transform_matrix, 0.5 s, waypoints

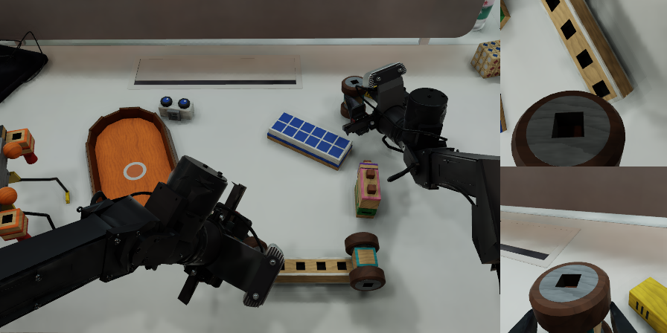R 667 -208 61, 89 41 -20, 42 -91 2, 49. L 308 30 107, 36 -43 -82, -69 46 -55, 31. Camera -1 3 698, 61 1 -79, 0 -100 -2
right matrix: 0.175 0.424 0.889 0.667 0.105 -0.905 0.412 -0.208 0.979 0.021 -0.203 0.061; gripper: 0.049
left matrix: -0.621 -0.694 0.365 0.308 -0.773 0.464 -0.432 0.030 0.130 -0.550 -0.825 0.107; gripper: 0.031

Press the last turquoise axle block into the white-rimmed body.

right matrix: 0.226 0.425 0.877 0.663 0.107 -0.905 0.411 -0.209 0.968 0.001 -0.250 0.044; gripper: 0.018
left matrix: -0.958 -0.118 0.261 0.305 -0.142 0.987 -0.072 0.002 -0.249 -0.106 -0.963 0.099; gripper: 0.019
